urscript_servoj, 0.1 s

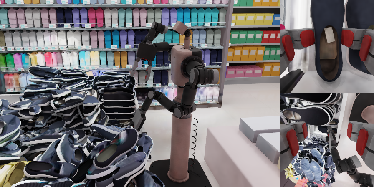R joints -3 110 -144 101 69 -122 12, 342 -75 469, 30 22 -93, -95 -3 -31, 106. L joints -93 -108 150 -84 27 87 -61, 455 151 38, 42 -4 -90, 1 -100 5, 28. Camera 525 1774 1015, -10 -93 -34, -99 10 0
servoj([-0.0498, 1.9140, -2.5109, 1.7593, 1.2036, -2.1294, 0.2017]) # right
rq_move(0) # right
servoj([-1.6247, -1.8894, 2.6172, -1.4741, 0.4654, 1.5100, -1.0717]) # left
rq_move(187) # left

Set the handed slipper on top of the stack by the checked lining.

servoj([-1.6268, -1.8861, 2.6135, -1.4780, 0.4620, 1.5099, -1.0685]) # left
rq_move(250) # left
